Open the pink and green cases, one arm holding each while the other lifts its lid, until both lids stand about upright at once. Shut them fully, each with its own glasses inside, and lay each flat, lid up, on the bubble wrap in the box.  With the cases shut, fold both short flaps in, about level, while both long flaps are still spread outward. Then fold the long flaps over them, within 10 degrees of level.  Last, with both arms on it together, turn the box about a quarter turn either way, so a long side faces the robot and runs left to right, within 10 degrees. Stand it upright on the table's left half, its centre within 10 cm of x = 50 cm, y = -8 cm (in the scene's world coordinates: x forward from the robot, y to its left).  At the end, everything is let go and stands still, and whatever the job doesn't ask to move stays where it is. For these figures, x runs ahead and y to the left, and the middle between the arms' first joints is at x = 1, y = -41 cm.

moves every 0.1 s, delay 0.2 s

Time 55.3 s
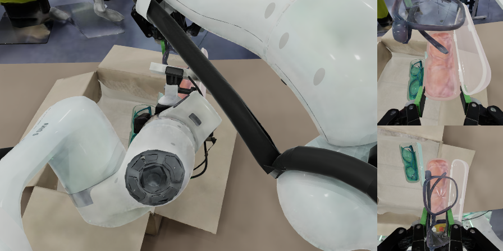C551 R493635402507599491600493494031e549585307 L495659385505561579600500494058e423593245

R505516499
R503505499
R501504499
R502505500
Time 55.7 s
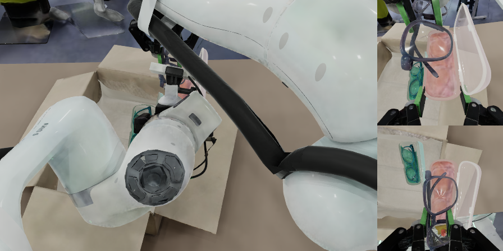C551 R492642401506599490600493494031e550585307 L495659385505561579600500494058e423593245

R503508500
R502505500
R502503499
R503504500
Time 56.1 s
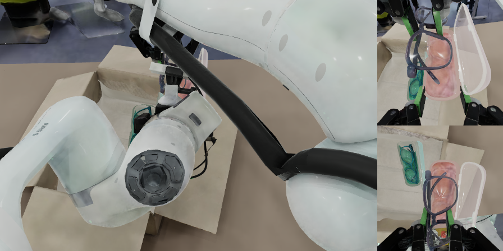C551 R492645401507599491600493494031e551584306 L495659385505561579600500494058e423593245

R503505500
R502503500
hold
R502496501
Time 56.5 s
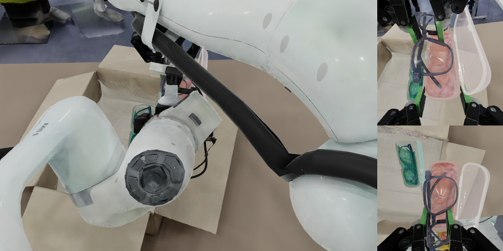C551 R493648400507599491600493494031e551584305 L495659385505561579600500494058e423593245

R502496501
R502497501
R501498500
hold
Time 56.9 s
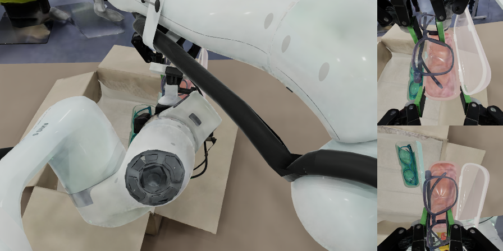C551 R493648401506599491600493494031e552583305 L495659385505561579600500494058e423593245

hold
R504507499500502501490
R508516498499503501490
R506519499
R501514499
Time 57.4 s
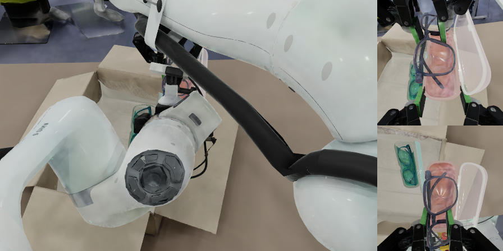C551 R495651400506599490599493491031e552583305 L495659385505561579600500494058e423593245

R497507499
R499505500
R500502501500500500514
R499500500500500500506
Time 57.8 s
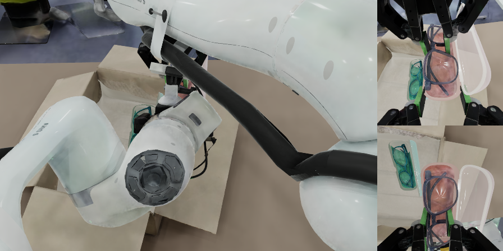C551 R495655400506599490599493491031e553582304 L495659385505561579600500494058e423593245

R499500500500500500506
hold
hold
hold
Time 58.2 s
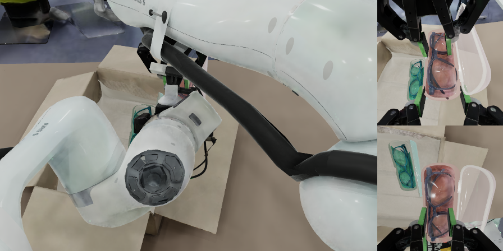C551 R495655400506599490599493491036e553582304 L495659385505561579600500494058e423593245

hold
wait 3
R496503501500500497516
R493506501499500494516
R492507501499500493513
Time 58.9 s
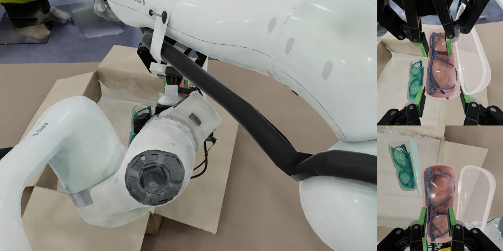C551 R495655400506599490599493491038e552583304 L495659385505561579600500494058e423593245

R496506501500499495500
R501504500500499496500
R502505498500500496500
R500505499500500497500
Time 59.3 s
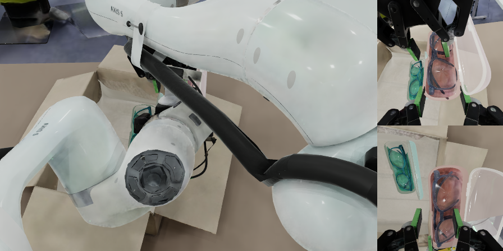C551 R493658400514598489598485492053e547586307 L495659385505561579600500494058e423593245

R500503500
R503502500
R504502500
R504501499
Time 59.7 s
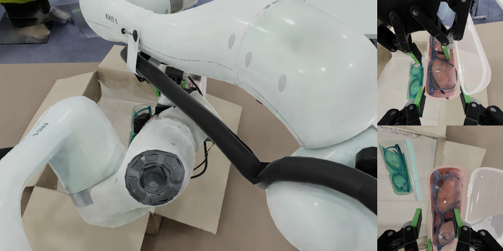C551 R493660400518598489598482492053e546587307 L495659385505561579600500494058e423593245

R503499499
R502499499
hold
hold
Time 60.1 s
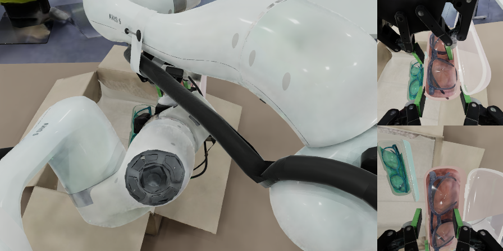C551 R494660400518598489598482492053e547586307 L495659385505561579600500494058e423593245

hold
hold
hold
hold
hold
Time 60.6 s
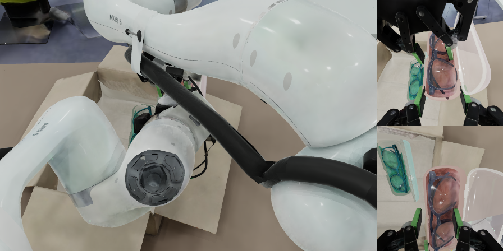C551 R494660400517598489598482492053e547586306 L495659385505561579600500494058e423593245

hold
R497486502
R495471504 L501500500
R493461504 L501500500500499499490
R493464505
R493468505
